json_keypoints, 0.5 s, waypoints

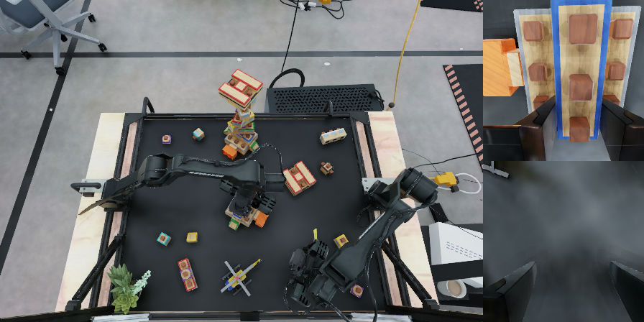R -242 -155 40, 5 43 -90, 87 -46 -17, 65. L -4 -2 50, 1 0 -100, 51 86 1, 31. Camera -295 17 1010, 41 0 -91, 0 -100 0
{"right": {"points": [-247.5, -206.4, 148.4, -278.8, -135.3, 47.5, -204.7, -174.5, 32.9]}, "left": {"points": [-5.6, -2.6, 170.0, 8.7, 20.0, 50.3, -17.3, -24.3, 49.8]}}

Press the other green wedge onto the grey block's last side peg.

{"right": {"points": [-278.2, -243.3, 188.5, -311.4, -215.5, 68.6, -245.8, -270.6, 68.3]}, "left": {"points": [-5.6, -2.7, 170.0, 0.8, 6.4, 50.1, -9.3, -10.8, 50.0]}}
